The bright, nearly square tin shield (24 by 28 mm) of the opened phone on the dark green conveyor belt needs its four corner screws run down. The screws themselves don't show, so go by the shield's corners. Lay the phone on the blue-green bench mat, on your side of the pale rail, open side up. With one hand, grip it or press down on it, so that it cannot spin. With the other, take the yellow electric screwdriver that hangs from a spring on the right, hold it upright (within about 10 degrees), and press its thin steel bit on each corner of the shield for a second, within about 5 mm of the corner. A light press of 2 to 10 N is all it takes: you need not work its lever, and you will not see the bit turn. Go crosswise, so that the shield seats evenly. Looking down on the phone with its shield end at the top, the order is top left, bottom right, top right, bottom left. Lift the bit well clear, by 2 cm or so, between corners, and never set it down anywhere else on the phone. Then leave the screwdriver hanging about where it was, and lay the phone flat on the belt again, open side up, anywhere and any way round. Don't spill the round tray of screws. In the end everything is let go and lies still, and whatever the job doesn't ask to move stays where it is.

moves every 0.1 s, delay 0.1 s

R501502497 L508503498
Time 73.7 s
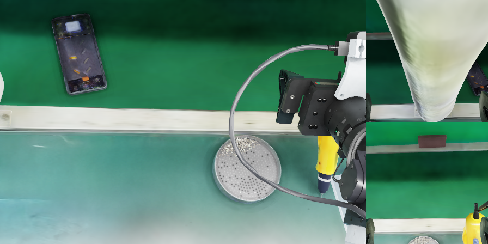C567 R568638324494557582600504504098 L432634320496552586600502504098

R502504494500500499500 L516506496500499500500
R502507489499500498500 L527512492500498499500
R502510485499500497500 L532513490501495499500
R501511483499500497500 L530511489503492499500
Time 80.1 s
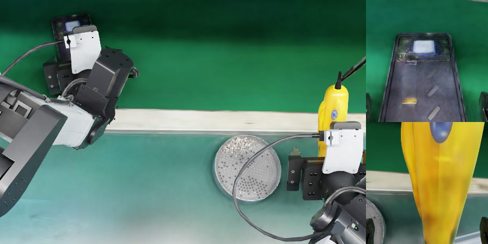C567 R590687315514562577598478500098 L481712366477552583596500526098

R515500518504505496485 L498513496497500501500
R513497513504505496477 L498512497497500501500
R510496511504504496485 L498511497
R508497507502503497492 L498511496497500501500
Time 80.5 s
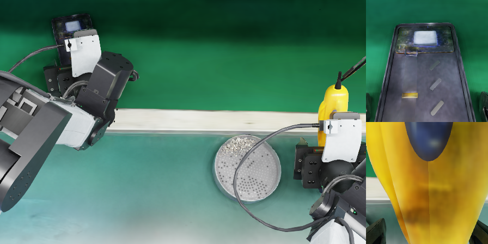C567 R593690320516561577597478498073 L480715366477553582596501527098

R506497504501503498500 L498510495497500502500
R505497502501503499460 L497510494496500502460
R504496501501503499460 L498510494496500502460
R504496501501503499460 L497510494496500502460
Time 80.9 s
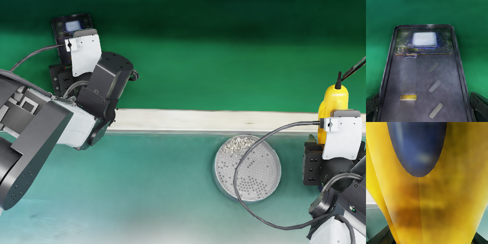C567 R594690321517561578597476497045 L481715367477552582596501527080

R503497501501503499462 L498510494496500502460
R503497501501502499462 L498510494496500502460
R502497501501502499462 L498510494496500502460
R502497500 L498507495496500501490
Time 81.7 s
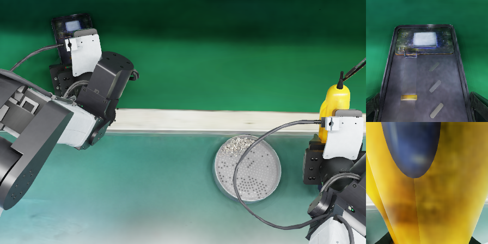C567 R594690321519561577597476494039 L481715367476552582596501527079

R492449507 L499455496
R495453508 L500459498
R498467505 L503464503504501497490
R501486501 L506470507506501495490
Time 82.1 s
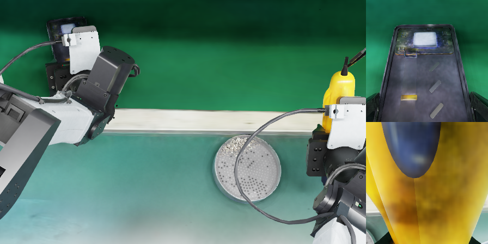C567 R592679322519560578597475495039 L479711364474557577596508527079

R500495499 L506473508507501495490
R500494501 L507471509508501494490
R501492502 L508470510509501494490
R502490503 L507472510509500494490
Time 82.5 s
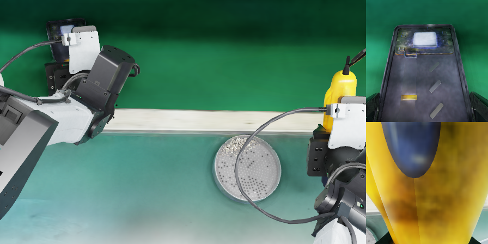C567 R592679321519561577597477495039 L479710363474558577596508526079

R502490503 L506477509508500495490
R502492503 L504487507505500497490
R501495502 L503494504503500498490
R500498501 L502498502
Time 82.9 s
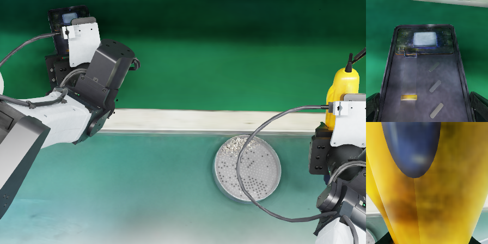C567 R592677322519561577597476494039 L480704365476554581596503527079

R500498501 L501499502
R500498501
R500498501
R500498501
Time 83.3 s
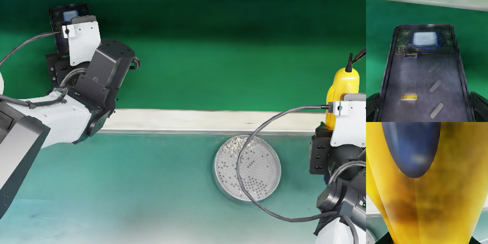C567 R592677322519561577597476494039 L480704366476553581596502527079

R500498501
R500498501
R500498501
R500498501
R500498501
R500498501
R499495501502499500490 L501501496499503501490
R497493502 L503500493499506501490
R493485502505499501490 L507498486499513501490
R489480503506499503490 L509496478499519501490
R484477502508498504490 L512494473500524501490
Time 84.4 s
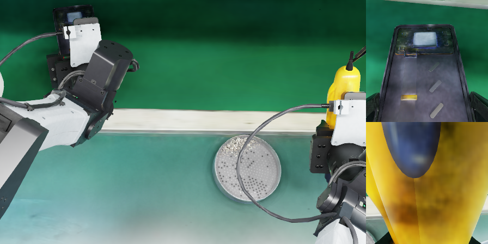C567 R591675322519558579597475495039 L481704364482554582598502520079

R480477501508498506490 L516491473501528500490
R476482498508498507490 L516493472502530499490
R474485496508499508490 L515495471501531499490
R472488495508499509490 L514497470501531500490
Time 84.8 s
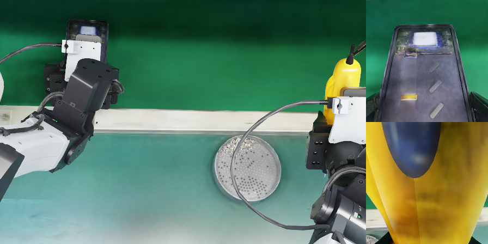C567 R586667323516551585597477495039 L484702355503555583600501496079

R472492494507500509490 L515498469502532500490
R473497493506501509490 L516498468502533499490
R475502492505502509490 L515499466502533499490
R477505492504503509490 L516499465502533499490
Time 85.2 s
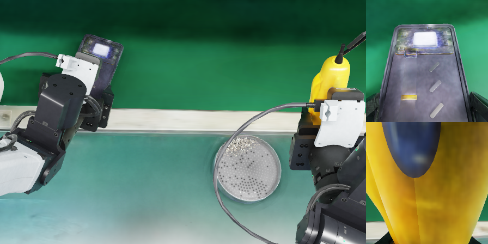C567 R576659321509541591598482498039 L486702347525556579595500469079

R479506493504504508490 L516498464502534499490
R480507495504504508490 L517499462502534499490
R482508496505505507490 L516500461502535498490
R483510498506506507490 L515503458501535499490
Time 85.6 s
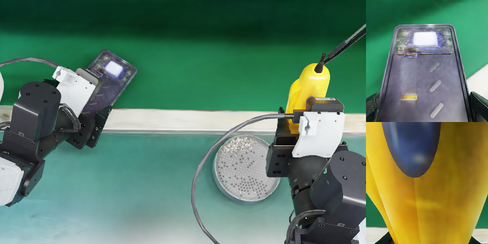C567 R565657318503534594599488501039 L489701339547554570583500444079

R484511500506507507490 L515505455500535499490
R485508502508508506490 L514506453499535499490
R486504503510509506490 L514507450498536499490
R487501503512510506490 L512509449497536500490
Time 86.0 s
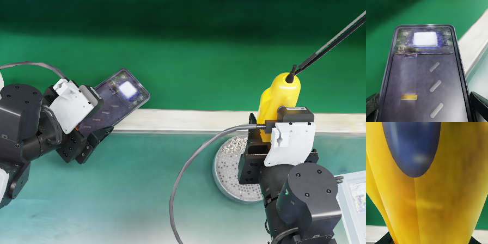C567 R554660317497530595600493506039 L492700331565552555564501423079

R488499503512510506490 L511510448496536500490
R489497504512510507490 L509512449496534499490
R489497504513510507490 L507511452497532498490
R487499504512510507490 L504513454497526497490
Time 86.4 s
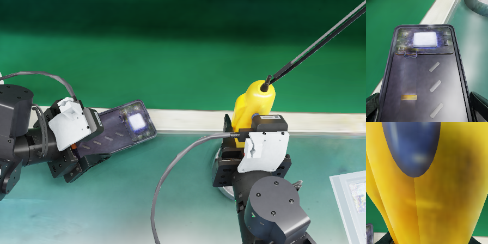C567 R545660317494522597600497507039 L493703321577554534539502408079

R485500503511509506490 L502517454496520497490
R486500503508509505490 L501520457495514497490
R489499503507509505490 L500522459493510497490
R496499502505509504490 L501518467493507497490
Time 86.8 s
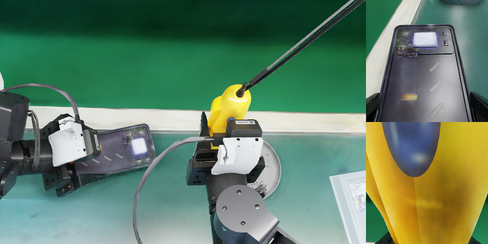C567 R536661317494514599600500506039 L494706313581554523525503403079

R500501500504508504490 L502515476495505496490
R503502499503507503490 L503513481496505496490
R503504499502506502490 L503513482496505496490
R504506500501506501490 L503513483496505496490
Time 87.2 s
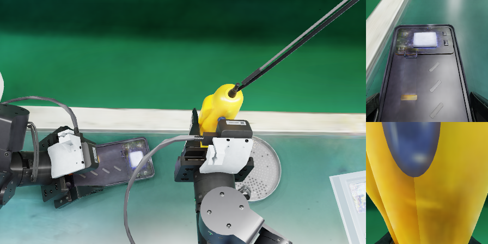C567 R533659318497510599600503503039 L493710310581555521523502403079

R505507500500505500490 L503512483496505496490
R505508499499504500490 L503512483495504496490
R505508499499503500490 L503510482495504496490
R505508499499503499490 L502510482495504496490
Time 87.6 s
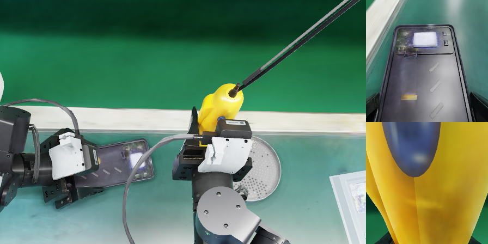C567 R533659318499510600600504501039 L494713310582554521523503403079

R504508499499503499490 L502511481494504497490
R503507499 L501510481493503498490
R501505499 L500510480493503499490
R500503500 L500510480492503499490
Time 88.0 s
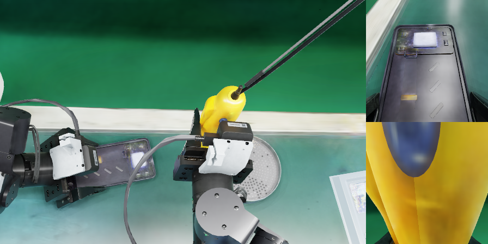C567 R534660318501510600600504498039 L494713310583552521522505403079

R500502500 L500510480492503499490
L500510480492503499490
L499509480492503499490
L498509484493502500490
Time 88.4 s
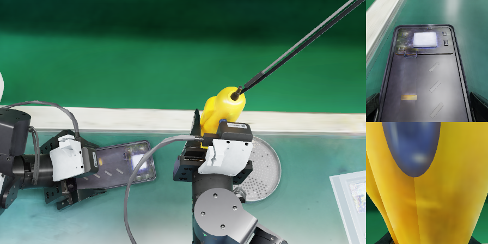C567 R535660318502510599600504498039 L494713309584551520521504402079

L498509485493501501490
L499509486493501501490
L498509487493500502490
L498508489493500501490
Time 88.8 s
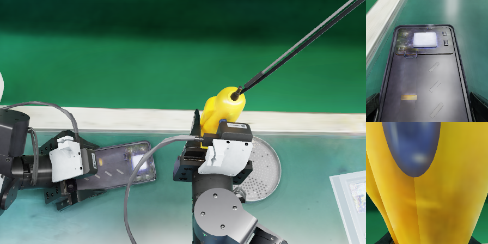C567 R535660318502510599600504498039 L494713309584550520520505402079

L498508490494500501490
L498507490494500501490
L499507490494500502490
L498508490494500502490
L498508490494500502490
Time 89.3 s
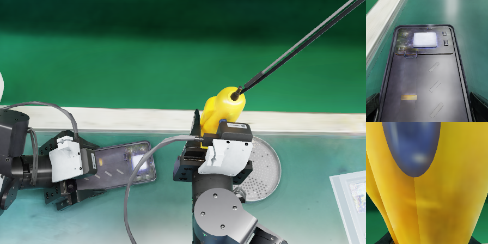C567 R535660318502510599600504498039 L494713309585549520520505402079

L498508490494500502490
L498507490494500502490
L498507490494500502490
L498507490494500502490
L498508490494500502490
R493501501 L499505495494500502490
R486502502 L500503499494500502490
R473505504 L500504498493500502490
R464504506501502501490 L499505496494500502490
R469498506503503504490 L500503499497500502490
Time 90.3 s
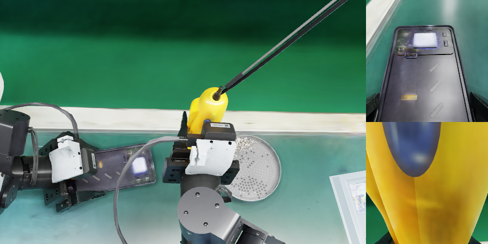C567 R529665318500513599600499500039 L494713308585550518520501402080

R471496505504504506490 L500503500497500502490
R475496503505505508490 L500503500
R476497503505506509490 L500503500
R482496502505505507490 L500503500
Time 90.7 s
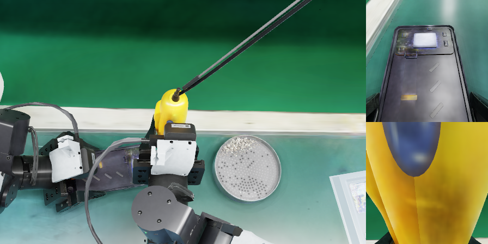C567 R518670319501514599600496500039 L494713308585550517520501402079

R489498501504505506490 L500503500
R493499501504504506490 L500503500
R493502501503504505490 L499503500
R493503501502503503490 L499503500
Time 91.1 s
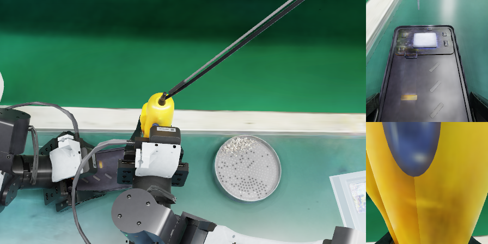C567 R514673319503512599600499497039 L494713308585550517519500402079

R494503500502502503490 L499503500
R496501500502502502490 L499503500
R497502500501502502490 L500503500
R499504500 L500503500
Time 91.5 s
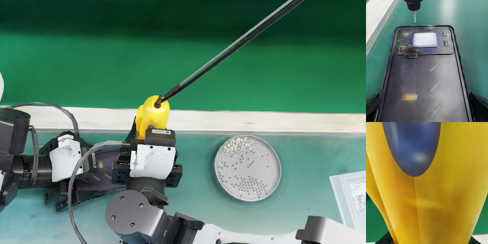C567 R513675319503511599600501497039 L494713308585550517519500402079

R499506499 L499503500
R500506499 L499503500
R500505499 L499503500
R501503499 L499503500
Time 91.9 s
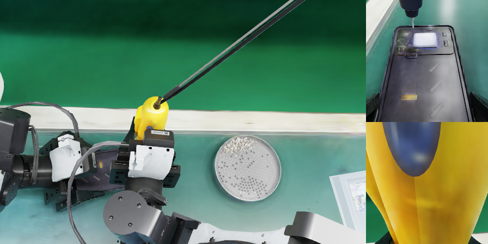C567 R512676319503511599600503496039 L495713308585550517519500402079

R501503499 L499503500
R502503498 L499503500
R502503498 L499503500
R502503498 L499503500
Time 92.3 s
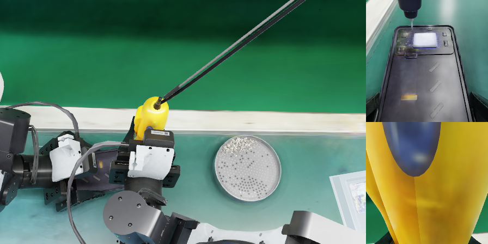C567 R512676319504511599600504496039 L495713308585550516519500402079

R502503499 L499503500
R501503500 L499503500
R501503500 L499503500
R500502500 L499503500
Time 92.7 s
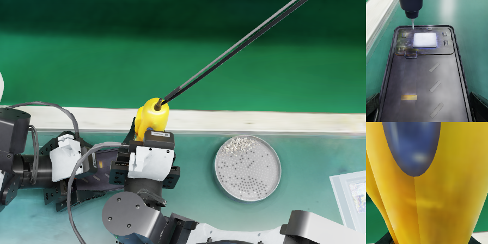C567 R512676319505510599600503495039 L495713308585550516519500402079

L499503500
L499503500
L499503500
R499502502 L500502500500500501490
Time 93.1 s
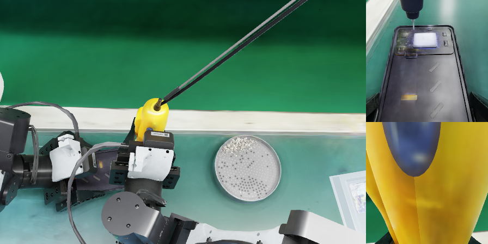C567 R512676319505511599600503495039 L495713308585550516519500402079

R499502503500501499490 L500501500500500500490
R499501503
R499499503
R499496503
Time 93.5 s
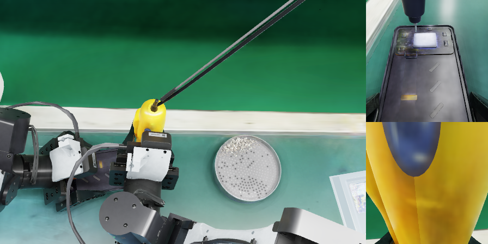C567 R512678319505511599600500495039 L495713308585550516519500402079

R499495503
R499495503
R499495503
R499495503
R499495502
